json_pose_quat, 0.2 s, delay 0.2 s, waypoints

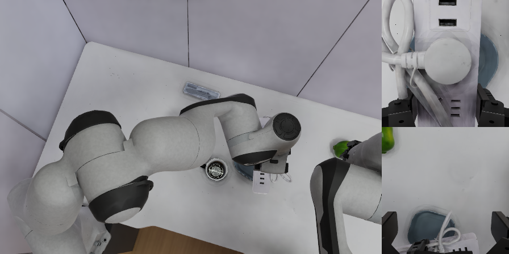R 333 -330 338, 0 1 -100, -100 2 0, 85. L 379 -150 133, 1 1 -100, -20 98 1, 46. Camera 70 -15 1388, 25 8 -96, 28 -96 -1
{"right": {"position": [0.333, -0.330, 0.338], "rotation": [0.004, -0.701, 0.713, 0.005], "gripper": 0.085}, "left": {"position": [0.379, -0.150, 0.133], "rotation": [0.003, -0.098, 0.995, 0.004], "gripper": 0.046}}

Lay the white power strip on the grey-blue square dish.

{"left": {"position": [0.378, -0.145, 0.092], "rotation": [0.003, -0.098, 0.995, 0.003], "gripper": 0.006}}
